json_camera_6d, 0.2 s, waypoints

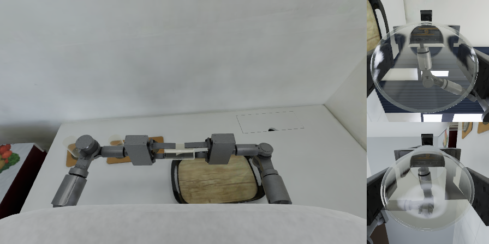R 18 116 707, -100 2 0, 1 66 75, 67. L -43 118 706, 100 -1 1, 0 -64 -77, 68. Base. Head 0 50. Camera 871, 0 -65 -76
{"right": {"position": [0.018, 0.116, 0.707], "rotation": [-0.015, -0.753, 0.658, 0.006, 0.658, 0.753], "gripper": 0.067}, "left": {"position": [-0.043, 0.118, 0.706], "rotation": [-0.012, -0.765, 0.643, 0.003, -0.644, -0.765], "gripper": 0.068}, "base": [0.000, 0.000, 0.000], "head": [0.000, 0.870]}

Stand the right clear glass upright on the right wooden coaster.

{"right": {"position": [0.018, 0.116, 0.707], "rotation": [-0.016, -0.753, 0.658, 0.008, 0.658, 0.753], "gripper": 0.060}, "left": {"position": [-0.044, 0.118, 0.706], "rotation": [-0.011, -0.758, 0.652, 0.005, -0.652, -0.758], "gripper": 0.056}, "base": [0.000, 0.000, 0.000], "head": [0.000, 0.868]}
